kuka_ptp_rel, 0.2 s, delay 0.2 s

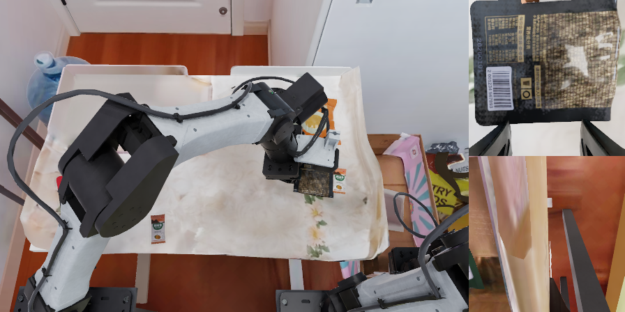R joints -67 98 20 -11 -2 23, 72 -382 -89, 4 1 -100, -100 0 -4, 4. L joints -51 128 94 -42 13 46, 275 -165 15, -1 -33 -94, -99 14 -4, 50. Camera -24 -51 707, 42 1 -91, 1 -100 0

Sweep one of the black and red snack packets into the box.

R: GRIP(0.0)
L: PTP_REL {A1 -1.84, A2 2.79, A3 3.55, A4 2.60, A5 0.46, A6 -4.12}
L: GRIP(48.7)
